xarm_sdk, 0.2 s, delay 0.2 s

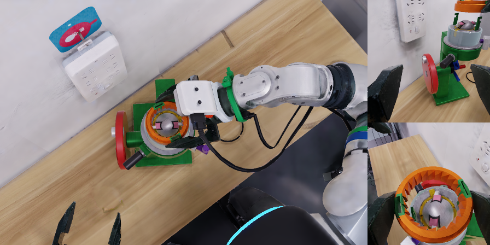R 274 -18 285, 34 81 -49, 91 -41 -4, 71. L 226 167 244, 62 -78 -5, -78 -63 0, 70. Camera 127 59 1050, 17 -12 -98, -60 -80 0
right.set_servo_cartesian([274.5, -18.2, 284.6, -175.5, -60.8, 62.0])
right.set_gripper_position(755)
left.set_servo_cartesian([226.3, 167.3, 244.3, 175.2, -87.2, -46.5])
left.set_gripper_position(745)

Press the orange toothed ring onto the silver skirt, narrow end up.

right.set_servo_cartesian([280.9, -21.5, 280.7, -177.8, -60.8, 63.1])
right.set_gripper_position(633)
left.set_servo_cartesian([226.3, 167.3, 244.2, 174.7, -87.2, -46.0])
left.set_gripper_position(746)
